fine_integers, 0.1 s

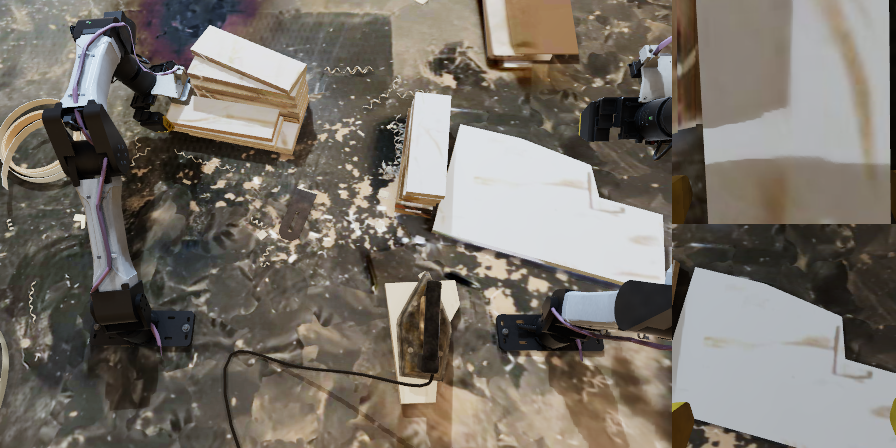R 277 -443 305, 50 -1 -87, -1 -100 1, 94. L 498 393 51, 4 -40 -92, -97 19 -12, 94. Camera -179 6 962, 39 1 -92, 1 -100 -1
27749,-44288,30451,30301,-56,8028,9437,49842,39266,5124,18020,-22361,5057,9440

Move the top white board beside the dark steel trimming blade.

27744,-44286,30454,30302,-56,8028,9440,49421,38960,5111,17923,-22112,5040,9440
